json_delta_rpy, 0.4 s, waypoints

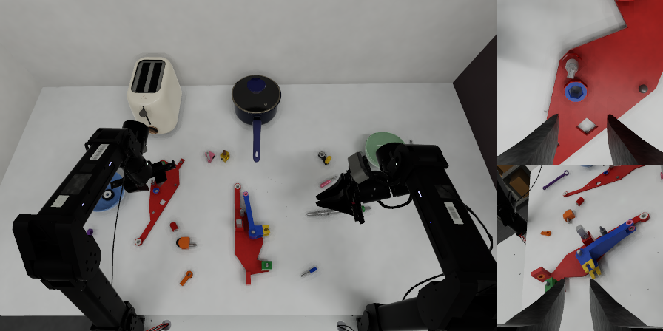R 271 -164 183, -7 88 -46, 85 -19 -49, 19. L 362 281 53, -1 -3 -100, 33 -94 2, 33. Camera 56 -1 805, 44 1 -90, 0 -100 -1

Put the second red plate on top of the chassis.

{"right": {"position": {"x": -0.2, "y": -0.4, "z": 4.9}, "rotation": {"roll": 1.4, "pitch": 1.0, "yaw": -1.5}, "grip": 0.21}, "left": {"position": {"x": 3.6, "y": 4.5, "z": -35.1}, "rotation": {"roll": 1.5, "pitch": -1.0, "yaw": 0.2}, "grip": 0.39}}
